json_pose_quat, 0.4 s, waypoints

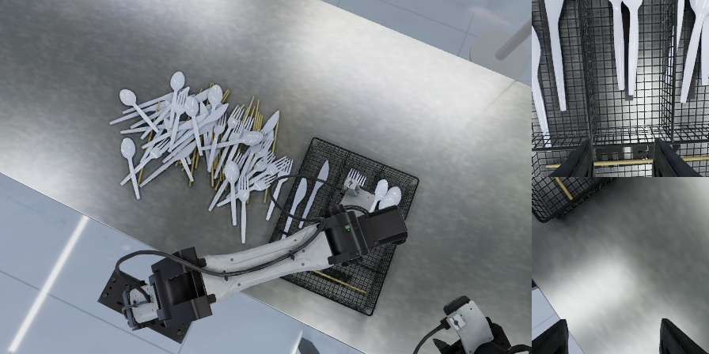R 220 -336 157, 17 30 -94, 84 -54 -2, 58. L 312 -73 122, 22 -2 -98, 1 -100 2, 38. Camera 166 18 1002, 21 10 -97, 43 -90 0
{"right": {"position": [0.220, -0.336, 0.157], "rotation": [0.092, -0.865, -0.471, -0.148], "gripper": 0.058}, "left": {"position": [0.312, -0.073, 0.122], "rotation": [0.010, 0.994, 0.007, 0.109], "gripper": 0.038}}

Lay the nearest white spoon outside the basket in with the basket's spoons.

{"right": {"position": [0.219, -0.337, 0.158], "rotation": [0.089, -0.866, -0.469, -0.147], "gripper": 0.059}, "left": {"position": [0.284, 0.046, 0.157], "rotation": [-0.002, 0.995, 0.011, 0.102], "gripper": 0.057}}
